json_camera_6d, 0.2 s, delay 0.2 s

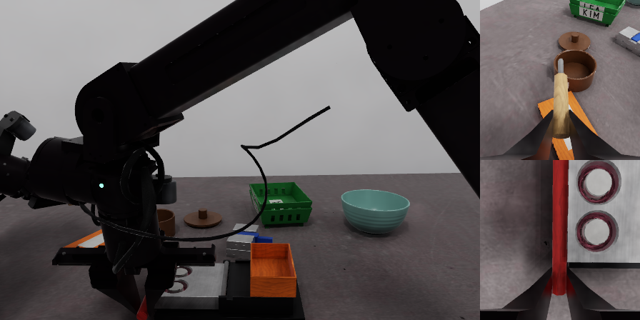R -112 172 489, 1 88 48, 100 0 -2, 12. L -271 60 679, 68 36 64, 62 18 -76, 14. Camera 307, 0 -97 -23
{"right": {"position": [-0.112, 0.172, 0.489], "rotation": [0.019, -0.480, 0.877, 1.000, -0.001, -0.022], "gripper": 0.012}, "left": {"position": [-0.271, 0.060, 0.679], "rotation": [0.387, -0.916, 0.102, 0.621, 0.178, -0.763], "gripper": 0.014}}

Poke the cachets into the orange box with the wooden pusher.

{"right": {"position": [-0.100, 0.123, 0.475], "rotation": [0.072, -0.469, 0.880, 0.980, 0.196, 0.024], "gripper": 0.000}, "left": {"position": [-0.271, 0.060, 0.679], "rotation": [0.388, -0.916, 0.102, 0.622, 0.178, -0.763], "gripper": 0.003}}
